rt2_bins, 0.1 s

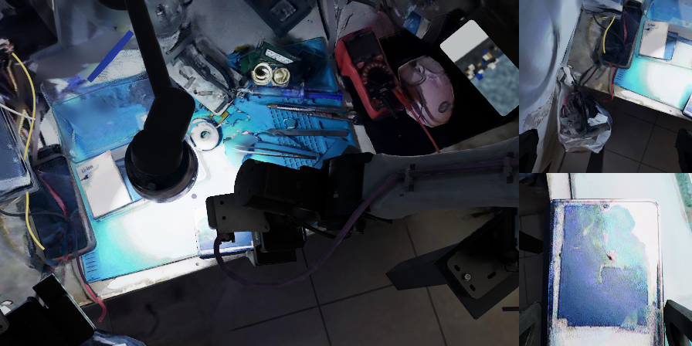R 248 -4 50, 24 45 -86, 89 -45 1, 80. L 269 259 301, 46 2 -89, 0 -100 -2, 90. Camera 141 52 875, 19 -14 -97, -58 -82 0

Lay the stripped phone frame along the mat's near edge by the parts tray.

0 127 121 132 128 129 124 60 128 128 128 128 128 128 0
